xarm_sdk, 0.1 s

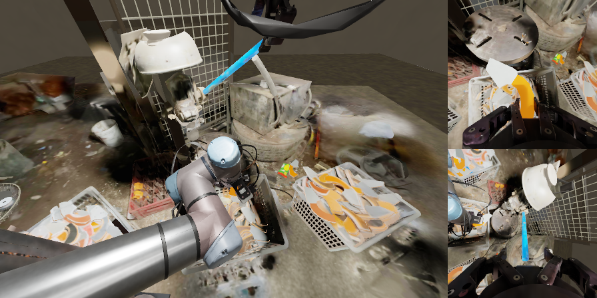R 515 -57 974, 61 16 -78, 76 17 63, 87. L 408 -4 483, 28 -9 -95, 6 -99 12, 35. Camera 76 5 1016, 72 5 -69, 5 -100 -3
right.set_servo_cartesian([515.2, -56.6, 974.2, 140.9, -0.9, 103.5])
right.set_gripper_position(843)
left.set_servo_cartesian([408.2, -4.3, 482.7, 173.0, -16.0, 5.7])
left.set_gripper_position(343)

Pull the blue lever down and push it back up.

right.set_servo_cartesian([515.3, -56.7, 974.2, 140.9, -0.9, 103.5])
right.set_gripper_position(850)
left.set_servo_cartesian([449.5, 31.2, 464.4, 181.1, -14.8, 0.9])
left.set_gripper_position(3)
